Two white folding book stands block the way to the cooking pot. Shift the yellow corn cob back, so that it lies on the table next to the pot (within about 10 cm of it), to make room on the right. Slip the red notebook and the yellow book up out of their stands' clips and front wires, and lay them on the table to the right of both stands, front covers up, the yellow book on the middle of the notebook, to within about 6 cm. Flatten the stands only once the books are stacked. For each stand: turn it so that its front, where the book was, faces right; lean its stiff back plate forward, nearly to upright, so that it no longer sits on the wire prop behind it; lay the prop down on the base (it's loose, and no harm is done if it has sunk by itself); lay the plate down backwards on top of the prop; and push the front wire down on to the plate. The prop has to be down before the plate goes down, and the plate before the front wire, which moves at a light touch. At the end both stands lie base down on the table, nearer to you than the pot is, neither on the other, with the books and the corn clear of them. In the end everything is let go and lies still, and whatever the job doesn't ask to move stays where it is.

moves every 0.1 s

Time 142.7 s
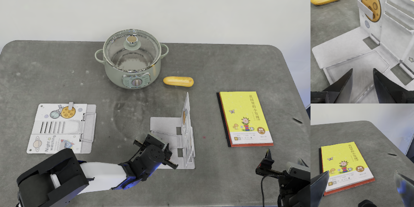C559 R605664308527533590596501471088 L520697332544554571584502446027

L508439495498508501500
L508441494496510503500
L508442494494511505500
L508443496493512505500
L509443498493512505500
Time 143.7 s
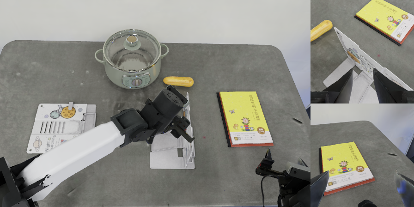C559 R605664308527533590596501471088 L528653333551571549569501427027

L508492496
L506493497501502498500
L507493498501502497500
L507492498501502497500
L507492498501502497500
L507492499502502497500
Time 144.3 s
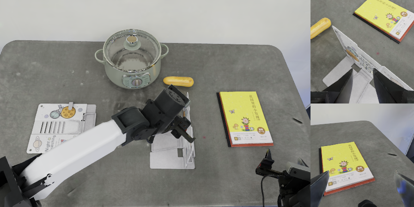C559 R605664308527533590596501471088 L528653333550572547568501427027

L507492499502502497500
L507492499502502497500
L507492499502501497500
L507492499502501497500
L507492499502501497500
L507492499502502497500
L507492499502502497500
L506493499501501497500
L506493499501501497500
L506493499501501497500
L506493499501501497500
L506493499501501497500
L506494499501501498500
L506494499501501498500
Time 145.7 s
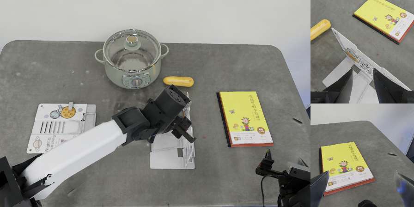C559 R605664308527533590596501471088 L529653333551572548568501427027

L505494499501501498500
L504495499
L504495499
L503496499
L503496500
L510497500501501498472
L516498500501501498472
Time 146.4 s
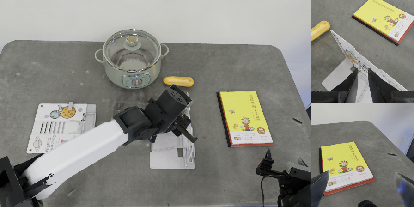C559 R605664308527533590596501471088 L531653333551571548567501426007

L527502499501501498486
L534504500
L530511500
L521517501
L511520502
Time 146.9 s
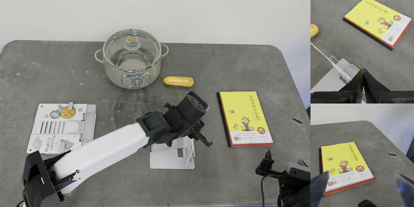C559 R605664308527533590596501471088 L542659332552571547567501425000

L506522501
L504517501
L501513500
L495512499
L490512498498500503500
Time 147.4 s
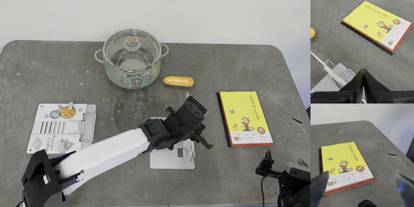C559 R605664308527533590596501471088 L544663333555567550567500426000

L483513497498500503500
L477515496497500504500
L472517496497501504500
L469519496497501505500
L464522496497501505500
